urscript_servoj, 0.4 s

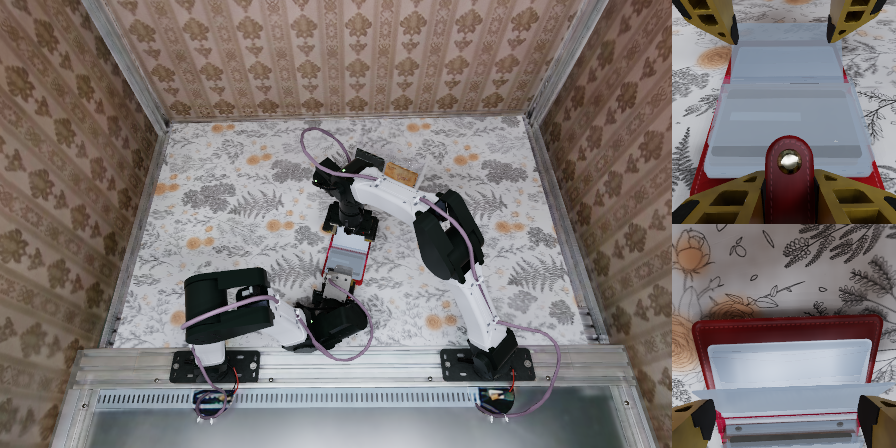R joints 43 128 106 -67 0 57, 318 -9 43, 0 1 -100, -25 -97 -1, 76. L joints -78 106 30 29 -56 -40, 199 18 18, 89 -20 -42, -24 -97 -3, 21. Camera -166 -1 954, 49 3 -87, 0 -100 -3
servoj([0.7432, 2.2391, 1.8452, -1.1632, -0.0038, 1.0018]) # right
rq_move(48) # right
servoj([-1.3643, 1.8517, 0.5193, 0.5044, -0.9733, -0.6961]) # left
rq_move(199) # left

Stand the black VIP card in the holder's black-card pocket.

servoj([0.8034, 2.1870, 1.8094, -1.2021, 0.0023, 1.0402]) # right
rq_move(255) # left
